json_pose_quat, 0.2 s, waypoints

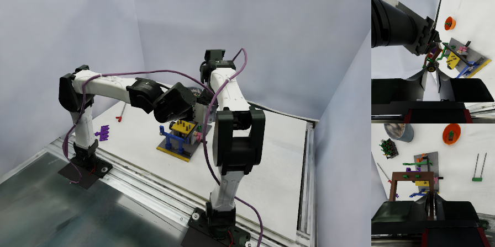R 324 -112 246, 57 22 -79, -7 -95 -31, 11. L 240 -70 291, 91 -17 -37, -40 -20 -89, 25. Camera -290 -340 692, 68 37 -63, 47 -88 -1
{"right": {"position": [0.324, -0.112, 0.246], "rotation": [0.140, -0.944, 0.078, -0.290], "gripper": 0.011}, "left": {"position": [0.240, -0.070, 0.291], "rotation": [0.294, -0.611, 0.558, -0.478], "gripper": 0.025}}

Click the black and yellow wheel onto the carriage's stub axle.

{"right": {"position": [0.324, -0.111, 0.246], "rotation": [0.144, -0.943, 0.082, -0.289], "gripper": 0.000}, "left": {"position": [0.246, -0.069, 0.289], "rotation": [0.288, -0.614, 0.553, -0.484], "gripper": 0.000}}
